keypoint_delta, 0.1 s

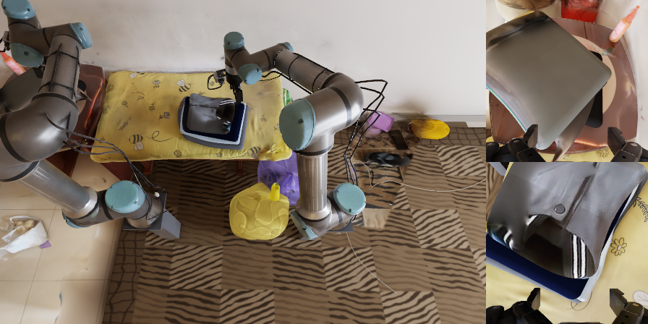R -35 964 793, -1 100 1, -30 -1 95, 88. L -782 788 783, -36 93 12, -2 -14 99, 87. Camera 1168, 0 91 42, 100 0 0

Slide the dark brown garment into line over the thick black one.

R500500500498499504501500496 L513509446534494527459490529
